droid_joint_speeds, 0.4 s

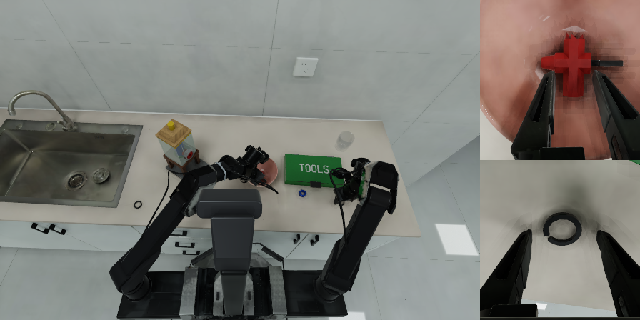R joints -23 115 -65 31 3 -36, 300 -451 19, 0 -1 -100, 25 -97 1, 51. L joints -48 146 -126 31 6 3, 402 -93 55, 36 -39 -84, -73 -68 0, 32. Camera -95 -14 981, 52 -1 -85, 0 -100 1

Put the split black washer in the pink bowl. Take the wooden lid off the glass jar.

[0.00, 0.00, 0.00, 0.00, 0.00, 0.00, 0.52, -0.02, -0.16, -0.32, 0.43, 0.03, -0.03, 0.67]
